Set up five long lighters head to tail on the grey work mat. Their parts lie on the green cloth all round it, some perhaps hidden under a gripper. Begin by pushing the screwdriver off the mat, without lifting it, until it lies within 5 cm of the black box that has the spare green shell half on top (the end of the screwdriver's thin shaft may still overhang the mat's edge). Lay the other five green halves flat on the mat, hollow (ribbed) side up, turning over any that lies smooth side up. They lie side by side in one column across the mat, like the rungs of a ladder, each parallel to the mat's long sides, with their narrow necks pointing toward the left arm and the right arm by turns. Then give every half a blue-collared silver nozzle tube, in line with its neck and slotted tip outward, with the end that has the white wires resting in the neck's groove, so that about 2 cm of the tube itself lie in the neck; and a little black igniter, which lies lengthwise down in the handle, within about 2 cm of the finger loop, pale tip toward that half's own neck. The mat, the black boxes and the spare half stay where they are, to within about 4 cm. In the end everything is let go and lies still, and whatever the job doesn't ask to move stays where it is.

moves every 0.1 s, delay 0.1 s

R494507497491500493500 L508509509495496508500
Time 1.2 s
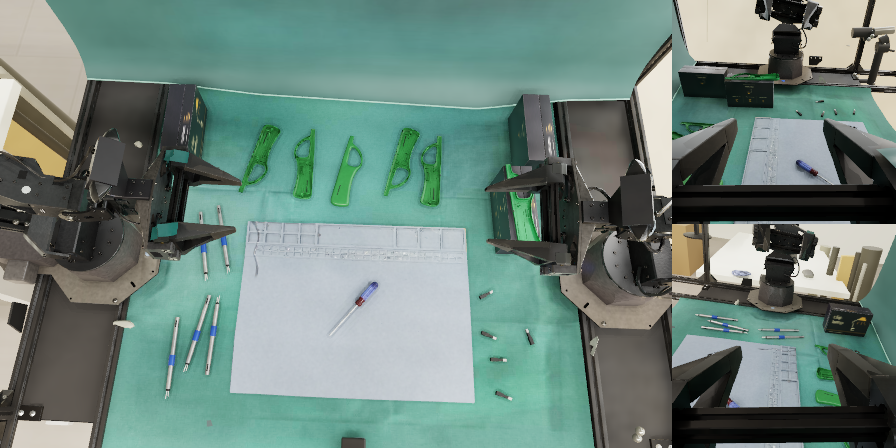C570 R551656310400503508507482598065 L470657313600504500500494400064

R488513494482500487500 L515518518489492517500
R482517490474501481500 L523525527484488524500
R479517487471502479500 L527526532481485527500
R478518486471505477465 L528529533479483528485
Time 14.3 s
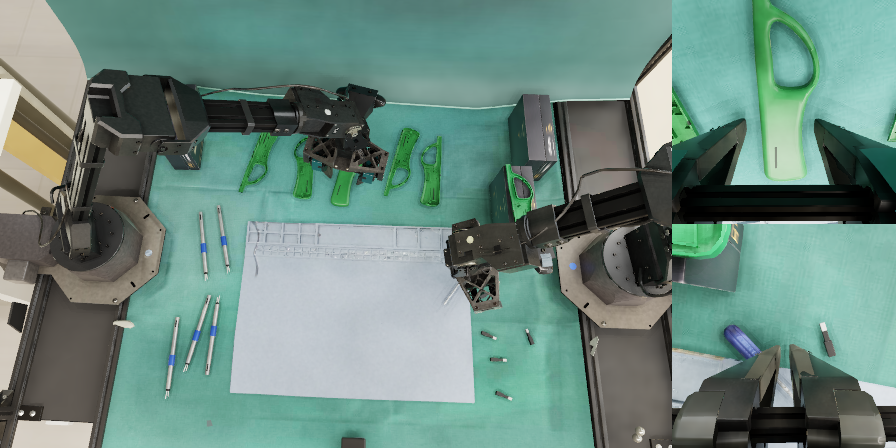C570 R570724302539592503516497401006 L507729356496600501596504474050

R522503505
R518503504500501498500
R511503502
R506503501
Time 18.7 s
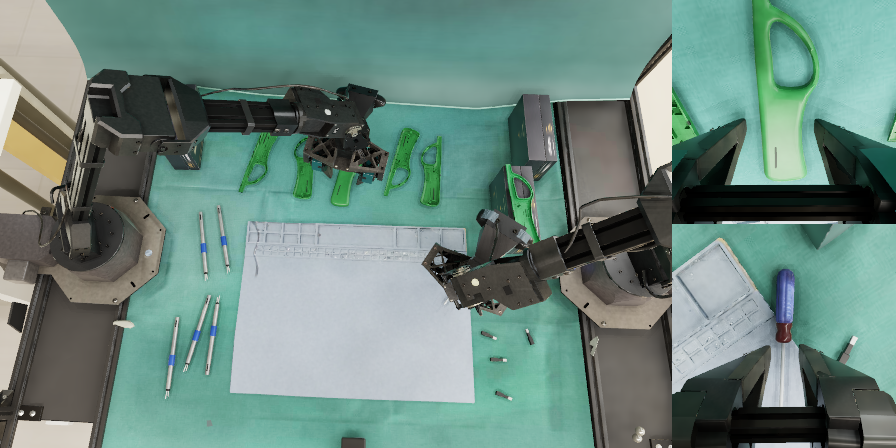C570 R563724304525592531582497442020 L507729356496600501596504474050

R498500498
R498500497
R498499498
R498500498
R498500499
hold
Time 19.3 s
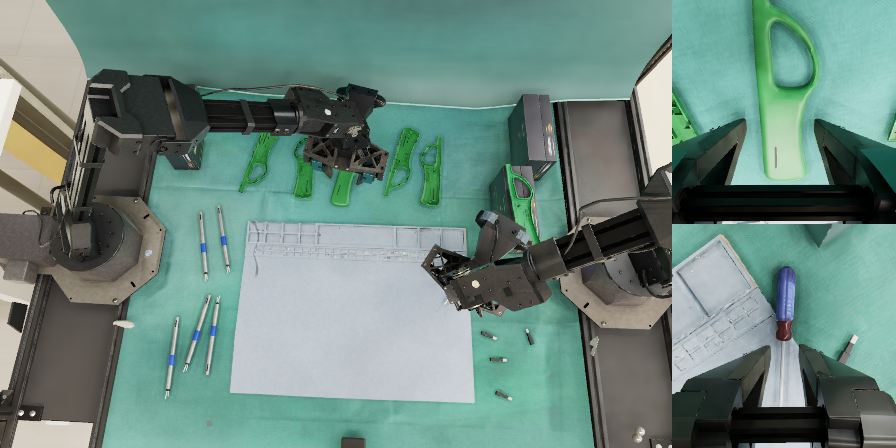C570 R562724304525592531582497443020 L507729356496600501596504474050

hold
hold
R500500500499500500487
R500500500499500500487
R503500502500499500494
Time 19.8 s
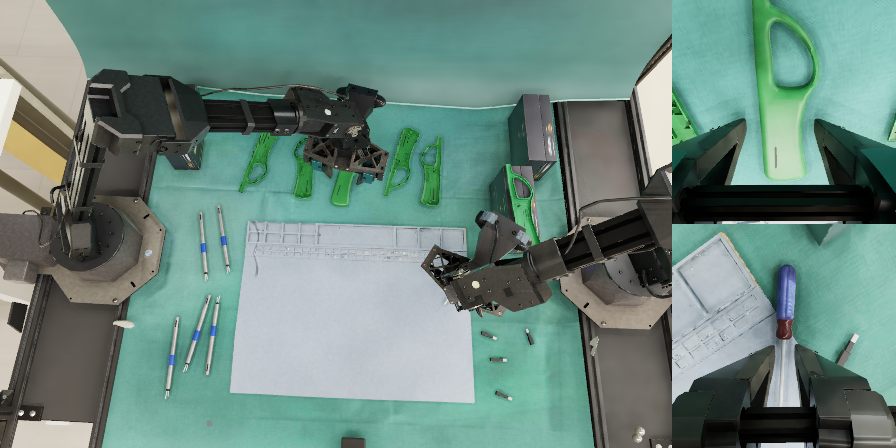C570 R562725303524592531582497443010 L507729356496600501596504474050

R505498505501498500500
R508497508502496499500
R509496510502494499500
R510496513502493499500
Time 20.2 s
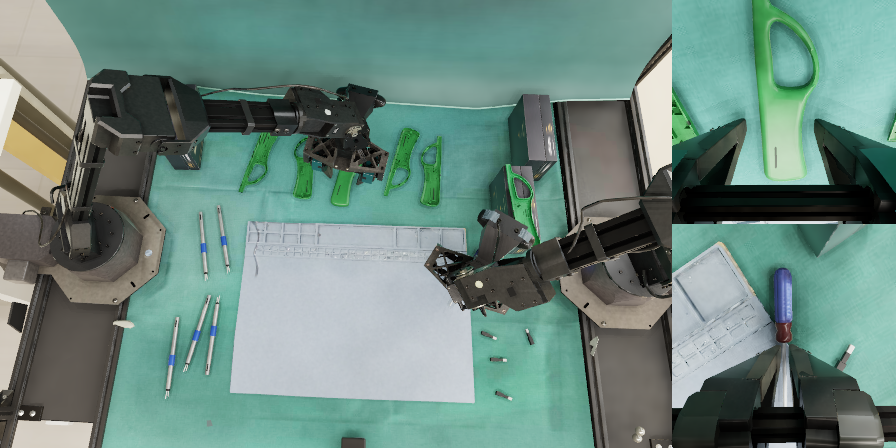C570 R564725305525591533584497446005 L507729356496600501596504474050

R510497515503493499500
R509498517503495500500
R508499518503498500500
R508501519503500499500
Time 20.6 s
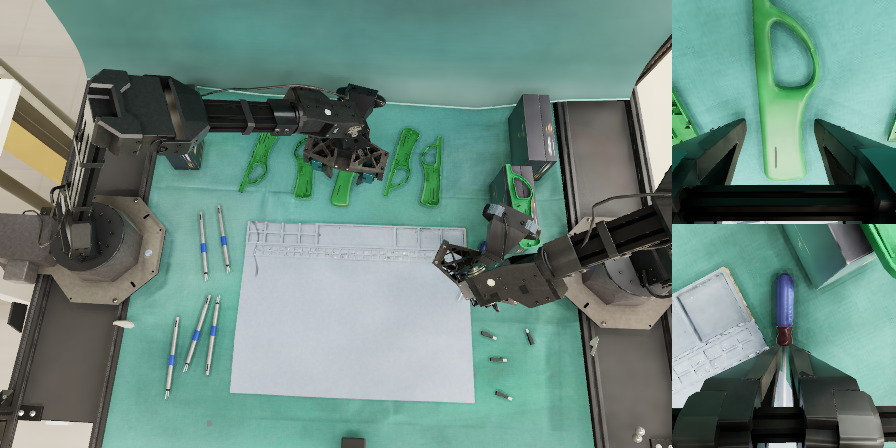C570 R568724309523589538588497453005 L507729356496600501596504474050

R508502519503501499500
R508502516
R507502513502501499500
R505502510
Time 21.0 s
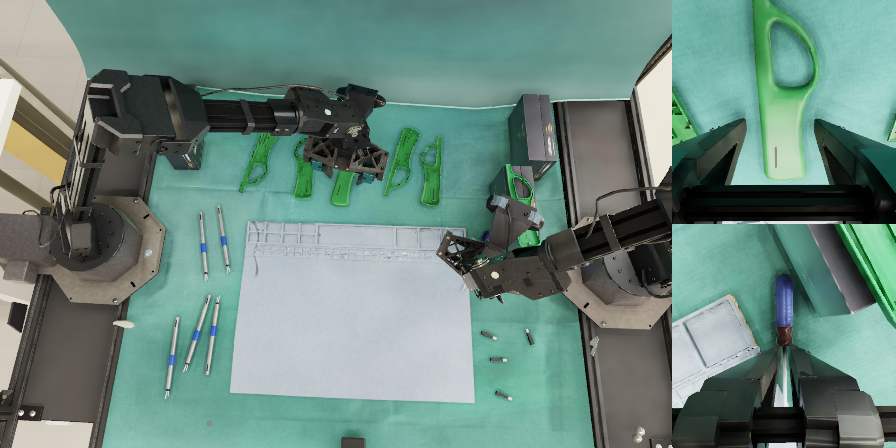C570 R570724314523588541589498454005 L507729356496600501596504474050

R504502506
R504502505
R504502504
R504502504
R504502504
R503502504
R504502504
R503502504
R503502504
R503502504
R503502504
R504502504
R503502504
R504502504
R504502504
R503502504
R504502504
R504502504
R503502504
R503502504
R504502504
R504502504
R504502504
R504502504
R503498502 L500500499500500500470
